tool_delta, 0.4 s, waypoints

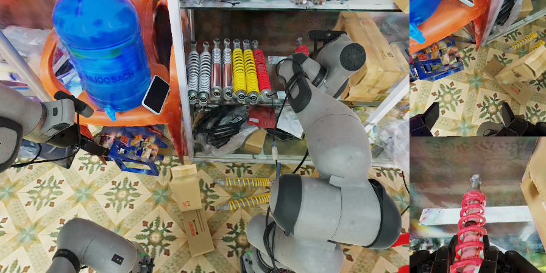R 400 606 764, 7 64 76, 100 0 -9, 40. L -332 605 369, 29 93 23, 83 -13 -54, 89. Camera 1143, -1 83 56, 100 1 0

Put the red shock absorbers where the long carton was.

R510535494504503496460 L500500500500500500499
